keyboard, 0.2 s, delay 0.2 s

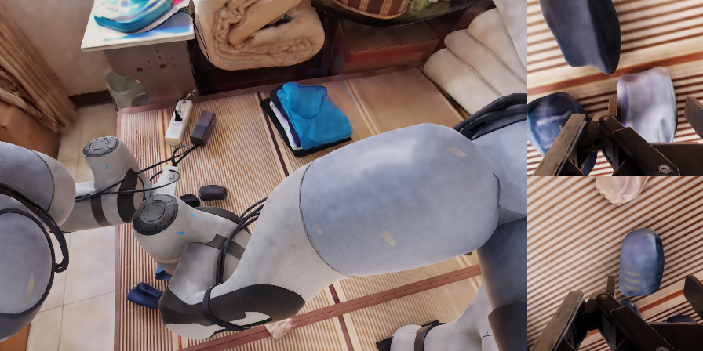R -155 708 183, 0 100 0, -25 0 -97, 69. L -318 775 361, 2 100 -2, 6 -2 -100, 69. Camera 794, 0 83 56, 100 0 0

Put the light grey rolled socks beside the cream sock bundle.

-
